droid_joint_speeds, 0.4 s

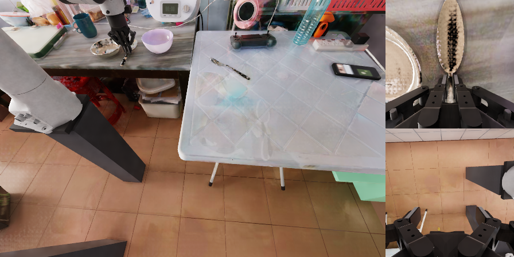R joints -1 -39 0 -154 1 112 46, 321 -252 299, -5 1 -100, -100 4 5, 85. L joints 51 16 18 -150 -15 162 -52, 131 645 25, -2 -4 -100, 100 -1 -2, 9. Camera 521 -70 441, -7 54 -84, 100 7 -3

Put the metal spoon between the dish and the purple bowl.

[0.00, 0.00, 0.00, 0.00, 0.00, 0.00, 0.00, 0.00, 0.01, -0.01, 0.00, 0.00, 0.01, -0.01, -0.01, 1.00]
